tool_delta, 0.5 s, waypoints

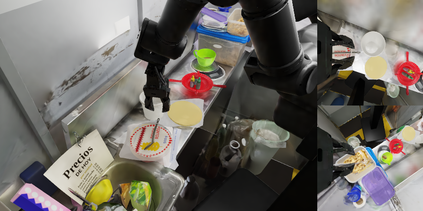R 498 429 1204, -19 98 -1, -44 -8 89, 33. L 0 618 627, 3 99 16, 98 0 -20, 33. Camera 740, 0 68 73, 100 0 0

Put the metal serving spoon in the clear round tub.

R448541492510487490501 L500500500500500500501
